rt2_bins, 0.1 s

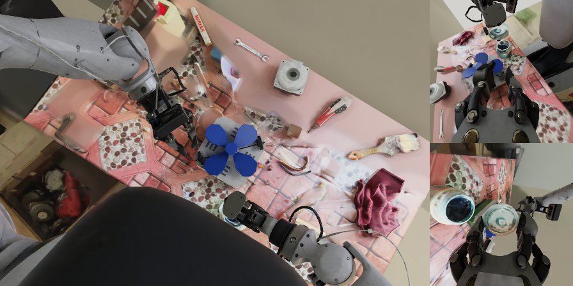R 224 -23 142, -3 91 -42, -3 42 91, 74. L 275 126 166, -31 -87 -39, -90 39 -16, 20. Camera 198 8 1078, 13 8 -99, 54 -84 0

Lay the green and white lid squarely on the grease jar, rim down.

0 127 127 126 114 132 128 186 128 140 128 141 124 127 211
